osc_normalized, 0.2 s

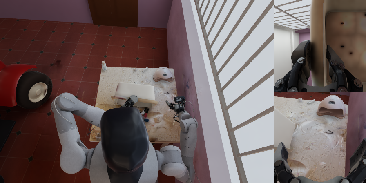R 458 -349 201, 94 24 -25, 24 -97 -1, 126. L 401 -54 313, 67 -71 22, 29 -2 -96, 27. Camera -101 -44 1213, 52 -2 -85, 1 -100 2

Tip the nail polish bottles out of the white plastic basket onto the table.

[0.000, 0.000, 0.000, 0.000, 0.000, 0.000, -1.00, 0.232, -0.059, 0.083, 0.009, 0.116, 0.069, 1.00]
